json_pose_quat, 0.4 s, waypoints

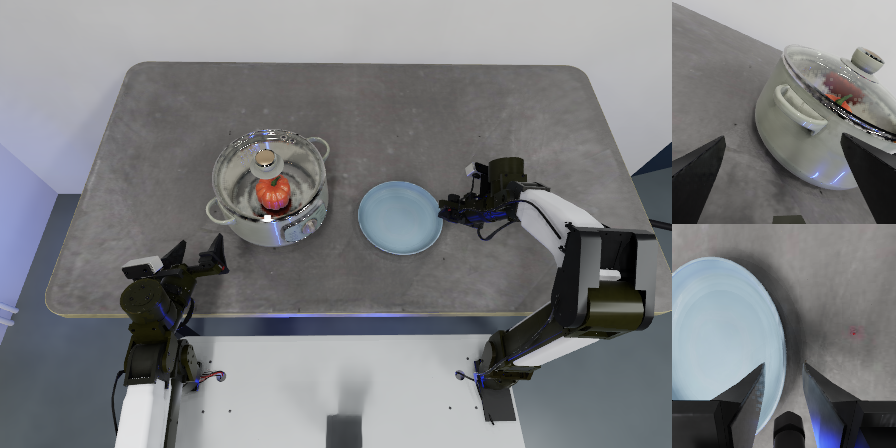R 335 -249 43, 33 41 -85, 1 -90 -43, 27. L 233 274 123, 96 -17 -24, -6 -90 43, 88. Camera -96 20 826, 47 -2 -88, -1 -100 1
{"right": {"position": [0.335, -0.249, 0.043], "rotation": [0.219, -0.962, 0.034, -0.163], "gripper": 0.027}, "left": {"position": [0.233, 0.274, 0.123], "rotation": [0.195, 0.779, 0.111, 0.585], "gripper": 0.088}}

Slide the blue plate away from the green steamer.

{"right": {"position": [0.343, -0.241, 0.021], "rotation": [0.217, -0.961, 0.039, -0.164], "gripper": 0.026}}
